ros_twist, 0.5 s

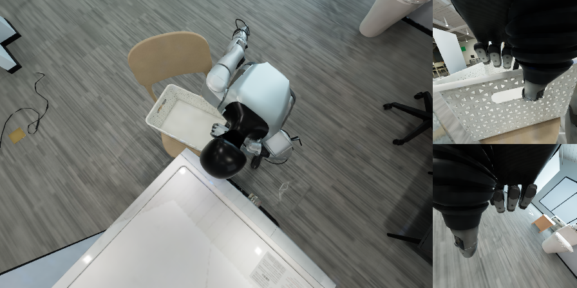R -460 -268 657, -21 35 -91, 78 63 6, 86, tips -17 -67 134, -18 -176 117, 3 -98 80, 17 -99 74, 32 -101 70. L 12 -104 571, 2 -27 -96, 2 -96 27, 53, tips -15 74 136, -12 142 133, 4 95 83, 18 96 80, 32 99 76. Camera 223 48 1355, -19 -15 -97, -58 82 -2

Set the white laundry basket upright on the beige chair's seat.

right_twist: {linear: {x: 0.000, y: 0.000, z: 0.000}, angular: {x: 0.00, y: 0.00, z: 0.00}}
right_gripper: {position: 0.086}
right_thumb: {thumb_x: 0.000, thumb_y: 0.000, thumb_z: 0.000}
right_index: {index_x: 0.000, index_y: 0.000, index_z: 0.000}
right_middle: {middle_x: 0.000, middle_y: 0.000, middle_z: 0.000}
right_ring: {ring_x: 0.000, ring_y: 0.000, ring_z: 0.000}
right_little: {little_x: 0.000, little_y: 0.000, little_z: 0.000}
left_twist: {linear: {x: 0.045, y: 0.031, z: 0.112}, angular: {x: 0.00, y: 0.00, z: 0.00}}
left_gripper: {position: 0.057}
left_thumb: {thumb_x: 0.000, thumb_y: 0.000, thumb_z: 0.000}
left_index: {index_x: 0.000, index_y: 0.000, index_z: 0.000}
left_middle: {middle_x: 0.000, middle_y: 0.000, middle_z: 0.000}
left_ring: {ring_x: 0.000, ring_y: 0.000, ring_z: 0.000}
left_little: {little_x: 0.000, little_y: 0.000, little_z: 0.000}
